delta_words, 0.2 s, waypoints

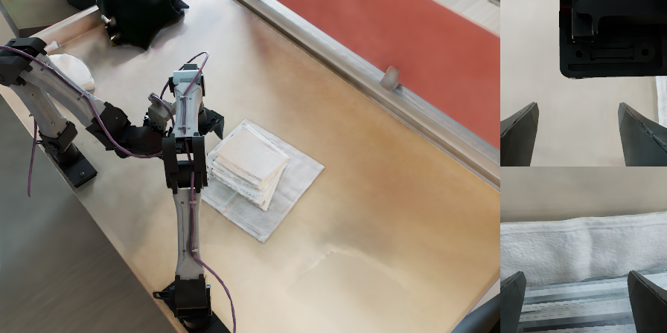R -116 1034 779, 7 100 5, 61 -8 79, 66. L -228 1006 764, 54 50 67, 78 0 -63, 53. Camera 1087, 0 83 56, 100 0 0

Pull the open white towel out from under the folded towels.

R right 10 down 16 near 4 tipnear 3 ccw 5 tipleft 1 close 5 L right 19 down 17 near 24 tipleft 1 close 1
